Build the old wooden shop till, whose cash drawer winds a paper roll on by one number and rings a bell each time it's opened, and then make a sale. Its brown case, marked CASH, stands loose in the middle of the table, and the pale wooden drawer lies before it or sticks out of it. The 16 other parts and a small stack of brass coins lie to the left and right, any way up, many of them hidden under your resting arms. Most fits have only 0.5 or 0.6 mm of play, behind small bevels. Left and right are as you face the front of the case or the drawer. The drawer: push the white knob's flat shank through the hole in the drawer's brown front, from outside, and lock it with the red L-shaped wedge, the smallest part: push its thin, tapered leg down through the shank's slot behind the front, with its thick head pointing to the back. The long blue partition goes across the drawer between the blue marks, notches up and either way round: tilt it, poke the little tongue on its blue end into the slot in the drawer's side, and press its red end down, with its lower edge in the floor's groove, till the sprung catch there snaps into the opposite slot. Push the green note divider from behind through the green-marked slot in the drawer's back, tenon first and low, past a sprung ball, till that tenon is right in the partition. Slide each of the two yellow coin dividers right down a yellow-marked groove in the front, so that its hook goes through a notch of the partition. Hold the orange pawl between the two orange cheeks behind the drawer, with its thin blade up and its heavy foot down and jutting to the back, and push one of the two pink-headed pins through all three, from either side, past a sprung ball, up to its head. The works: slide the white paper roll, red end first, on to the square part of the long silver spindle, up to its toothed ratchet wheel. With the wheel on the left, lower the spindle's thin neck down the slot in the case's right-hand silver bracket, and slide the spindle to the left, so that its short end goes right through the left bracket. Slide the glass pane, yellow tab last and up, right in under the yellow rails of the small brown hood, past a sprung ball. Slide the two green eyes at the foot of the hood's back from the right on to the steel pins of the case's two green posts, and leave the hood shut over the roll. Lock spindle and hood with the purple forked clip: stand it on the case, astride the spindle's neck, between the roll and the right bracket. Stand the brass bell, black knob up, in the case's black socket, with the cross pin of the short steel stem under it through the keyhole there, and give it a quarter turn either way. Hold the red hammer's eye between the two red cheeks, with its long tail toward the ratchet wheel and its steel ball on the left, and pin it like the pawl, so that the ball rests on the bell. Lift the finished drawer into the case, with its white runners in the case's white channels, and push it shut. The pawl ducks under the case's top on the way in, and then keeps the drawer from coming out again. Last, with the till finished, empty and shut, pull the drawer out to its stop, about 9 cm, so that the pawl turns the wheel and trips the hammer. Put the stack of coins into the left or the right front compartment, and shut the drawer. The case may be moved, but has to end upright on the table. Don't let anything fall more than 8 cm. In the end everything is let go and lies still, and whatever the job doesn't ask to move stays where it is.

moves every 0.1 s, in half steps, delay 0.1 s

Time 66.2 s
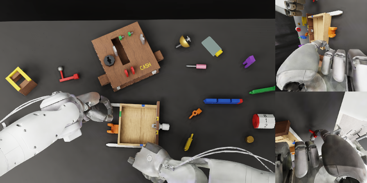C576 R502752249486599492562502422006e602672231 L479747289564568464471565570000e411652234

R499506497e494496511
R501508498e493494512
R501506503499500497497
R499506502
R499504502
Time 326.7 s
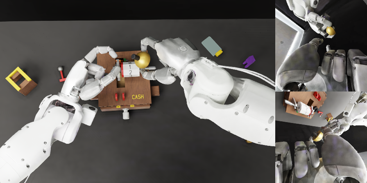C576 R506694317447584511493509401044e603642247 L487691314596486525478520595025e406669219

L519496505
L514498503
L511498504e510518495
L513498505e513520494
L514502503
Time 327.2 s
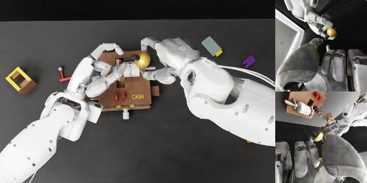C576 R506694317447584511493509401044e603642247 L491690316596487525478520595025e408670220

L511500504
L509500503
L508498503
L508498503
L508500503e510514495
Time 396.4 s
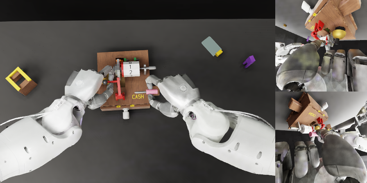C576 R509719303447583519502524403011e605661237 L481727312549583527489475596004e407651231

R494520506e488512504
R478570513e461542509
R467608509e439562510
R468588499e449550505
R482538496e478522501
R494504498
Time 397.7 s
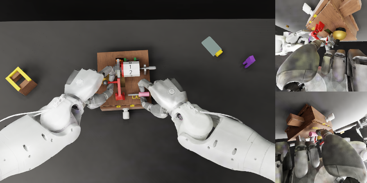C576 R504737305447583520502524403011e597670238 L481728312550583524492477597004e407652231

L502506501494506500500
L502504501496506501500
L500502500
L499504502
L499506502
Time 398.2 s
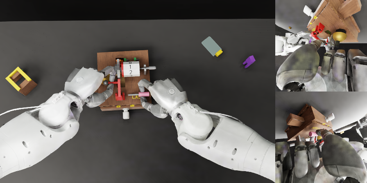C576 R504737305447583520502524403011e597670238 L481729312551584519496480598004e408652232

L500506500
L500506500
L500506500
L500508500
L500508500
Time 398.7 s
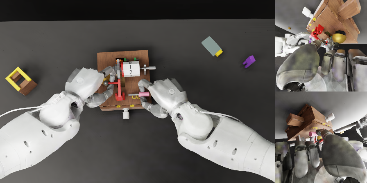C576 R504737305447583520502524403011e597670238 L481731312551584519496480598004e409653232

L499506502
L499506502
L499508502
L499508502
L499504502
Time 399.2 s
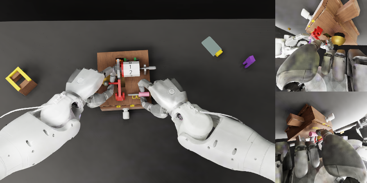C576 R504737305447583520502525403011e597670238 L481733312551584519496480598004e410654232

L501502504
L499502508
L499502508
L501500504
L501500504
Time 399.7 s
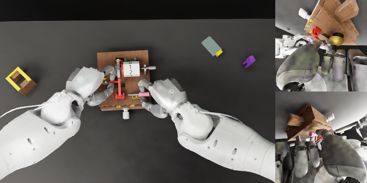C576 R504737305447583520502525403011e597670238 L481734314551584519496480598004e411654233

L500502506
L499500502
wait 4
R498500499
R494500500502498501492
R492500499504496499492
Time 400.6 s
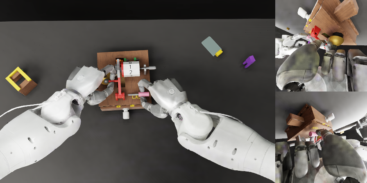C576 R504737305447582520502525403011e597670238 L481734314551584519496480598004e411655233

R492500499
R494500500502498501492
R494500500
R492500499
R494500498
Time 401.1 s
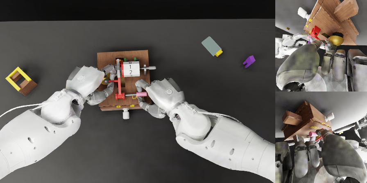C576 R501737305446582521504527404011e596670239 L481734314551584519496480598004e411655233

R496502499
R496502501
R494500500
R494500500
R494502500
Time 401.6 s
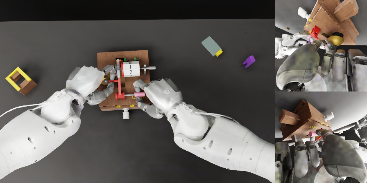C576 R500737305446582521504527404011e595671239 L481734314551584519496480598004e411655233

R494500500
R494500500
R492500499
R492500499
R492500499
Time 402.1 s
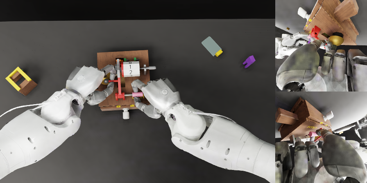C576 R499737305447582521504527404011e594671240 L481734314551584519496480598004e411655233

R492500499
R494500500
R494500500
R494500500
R494500500
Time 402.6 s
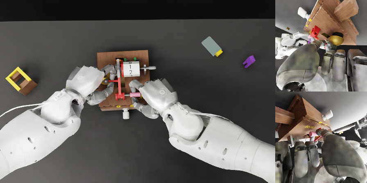C576 R497737305447582521504527404011e593672240 L481734314551584519496480598004e411655233

R494500500
R492500499
R494500500
R496500501e498510493
R494500500e496510492
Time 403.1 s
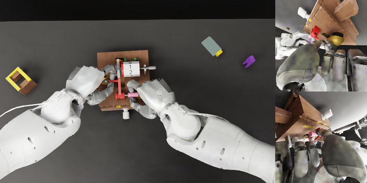C576 R495737305447582521504527404011e591672240 L481734314551584519496480598004e411655233

R492502497
R492500499
R492500499
R496500499
R496500499
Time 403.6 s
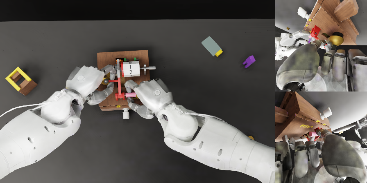C576 R494737304447582521504527404011e590674240 L481734314551584519496480598004e411655233

R494500500
R492500499
R492500499
R492500499
R500500500
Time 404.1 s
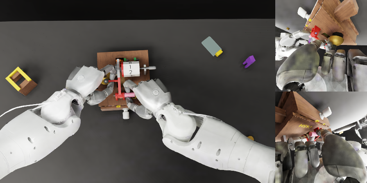C576 R493737304447582521504527404011e590674240 L481734315551584519495480598004e411655233

R500500500
R494502500
hold
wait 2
R498500499500500500515 L500502500500500500514
R498500499500500500515 L500500500500500500514
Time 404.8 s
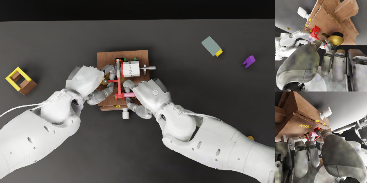C576 R492737304447582521504527404011e589674240 L481734315551584519495480598005e411655233

R498500499500500500508 L500500500500500500507
hold
hold
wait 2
R510486497 L492486497
R517472493 L483472494
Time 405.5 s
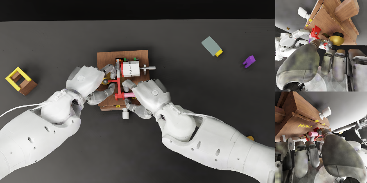C576 R492736304447582521504527404020e590674240 L481733314552584519496480598012e410654233

R523468495 L477466494
R524466494 L477466494
R516480497 L486480497
R506496500 L494494500
hold
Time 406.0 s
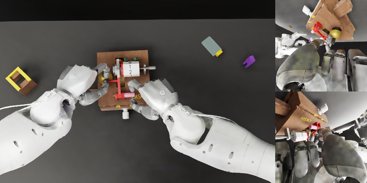C576 R497730303447582521505527404020e596670239 L477726313552584519495480598012e405650230

hold
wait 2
L500484500500500500526
L500466500500500500526
L499454502500500500540
L499448502500500500536
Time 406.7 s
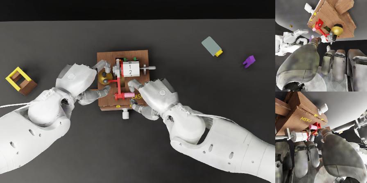C576 R497730303447582521504527404020e596670239 L477722312551584519496480598043e404648229

L497468501502498501519
L497492501503498499505
hold
hold
hold
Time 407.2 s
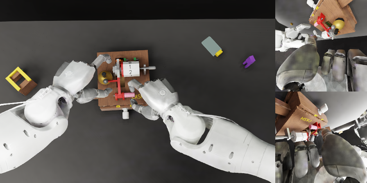C576 R497730303447582521504527404020e596670239 L476716313552583520495480598070e401645227

hold
L483506505497496497500e496504494
L436522513490480488500e484514479
L374542519485460477500e471526458
L318556515484446473500e462532440
L277562500484438473500e460528428
L256556480490436475500e461520424
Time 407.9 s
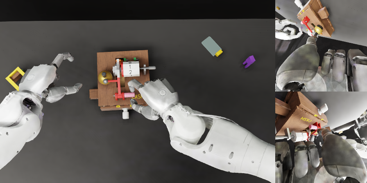C576 R497730303447582521504527404020e596670239 L445726316558576530461494592070e396650218

L262544463495440483500e468512429
L303530457499452491500e476504442
L380516467499472496500e487500466
L456506486500490500500e494500487
L494500498
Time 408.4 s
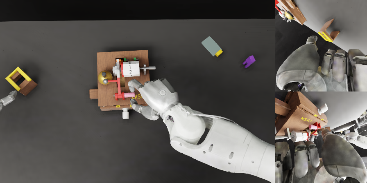C576 R497730303447582521504527404020e596670239 L396734308549571551426503568070e389653205

hold
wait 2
L500524500e509516510
L500566500e528546523
L505576498e534552525
L511540498e519526513
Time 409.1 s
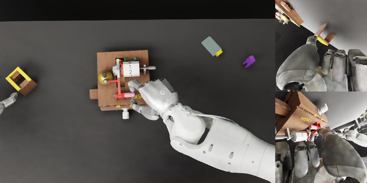C576 R497730303447582521504527404020e596670239 L396744308549571551426502568070e392658206

L506506500
hold
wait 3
L506508506
L512518513
L513516511
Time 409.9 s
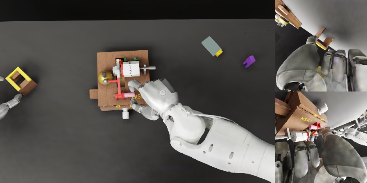C576 R497730303447582521504527404020e596670239 L397747309549571551426502567070e395662209

L512514509
L513516511
L515518512
L515518512
L511512506501500498460
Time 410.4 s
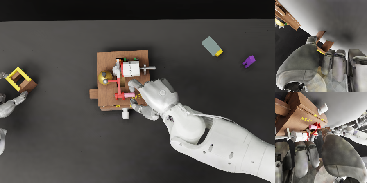C576 R497730303447582521504527404020e596670239 L400751312549571551426502567070e399665212

L504504501501500498460
L500502500500500500460
L501502498498500499460
L501502498498500499460
L501472498
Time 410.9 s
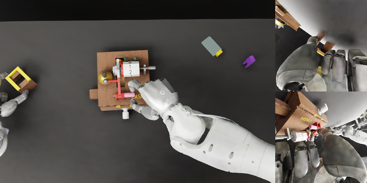C576 R497730303447582521504527404020e596670239 L401751312549570552426502567060e399665212

L500442500
L491416501
L494408500
L491446501
L494486500
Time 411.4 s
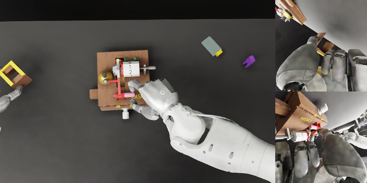C576 R497730303447582521504527404020e596670239 L401734312549570551426503567060e391655207

hold
hold
hold
R498498499e499498504
R492492499497500503500e498490512
R484484496496498505500e494478521
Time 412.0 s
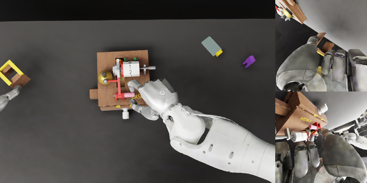C576 R496729302446582520504526404020e596669240 L401734312549570551426503567060e390654207

R481476495495496507500e494466530
R484472498493498508500e493454536
R491472501492500505500e492442540
R504474508490504503500e492434540
R520476516489508500500e493424536
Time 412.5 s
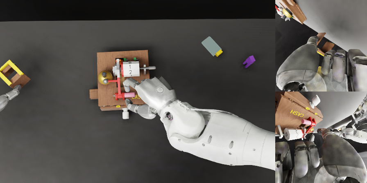C576 R493724302442580513503519402020e595657248 L401734312549570551426503567060e390654207

R536478524491514497500e495418532
R554476534493518495500e496414524
R572476543496524494500e498414516
R584472549496528492500e498414510
R594470553499530491500e499418504
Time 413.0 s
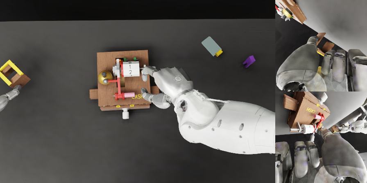C576 R510718311448584517483510402020e593634254 L401734312549570551426503567060e390654207

R597466550501530492500e501424498
R593466544502530494500e500434494
R579468539504526495500e501448492
R560474528504518495500e501462492
R537484515501510496500e499476496
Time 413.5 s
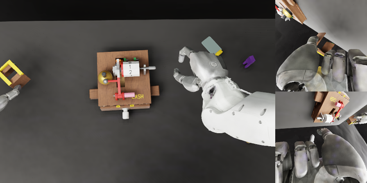C576 R532711321458586529461513409020e593619254 L401734312549570551426503567060e390654207

R513494505e501492498
hold
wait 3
R508506507500504500500e499506502
R522524521498510499500e496518505
R541544538494516498500e491532512
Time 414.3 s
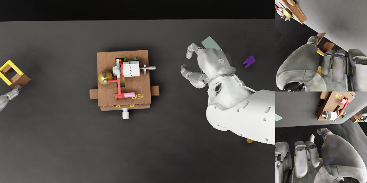C576 R537712325462587532455513411020e593619254 L401734312549570551426503567060e390654207

R559562549491522497500e487544512
R571576551490526498500e484556514
R579584547489528500500e483564513
R583584541489530500500e482568508
R581580534492530499500e483568505
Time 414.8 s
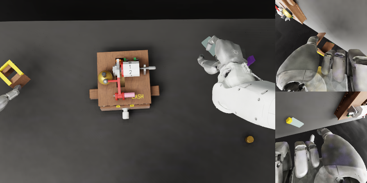C576 R555729337470590532437507423020e590631257 L401734312549570551426503567060e390654207

R575572523493528502500e485564501
R564562512493524502500e486556497
R548546509496516501500e491542497
R528528504497510501500e494526498
R509510499e498508499
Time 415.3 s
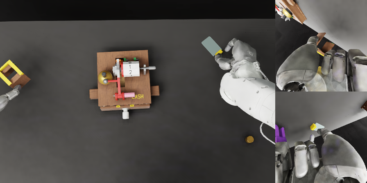C576 R572745342477591533421503438020e586645257 L401734312549570551426503567060e390654207

hold
hold
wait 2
R496510505502498501508
R494520511501498503508
R495520507
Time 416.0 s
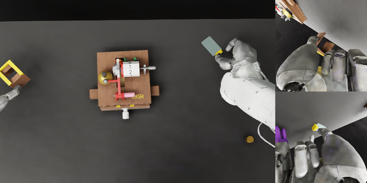C576 R573747343476591534421502438025e585648256 L401734312549570551426503567060e390654207

R494520504
R494524506502498501500
R491526507500498500505
R492526505497500501505
R493514502499500502469
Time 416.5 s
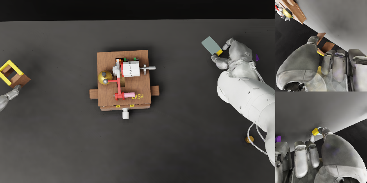C576 R571753346475591534422502438031e581655256 L401734312549570551426503567060e390654207

R499506497500500500467
R501504496498500499484
R501504496498500499484
R501504496498500499484
R501474496
R501444496
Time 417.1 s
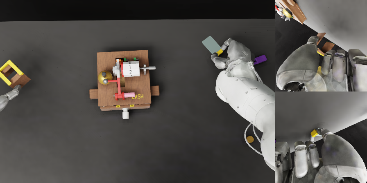C576 R571752346475591534422501438019e580655256 L401734312549570551426503567060e390654207

R504416506
R503408503
R503446503
R503484503
hold
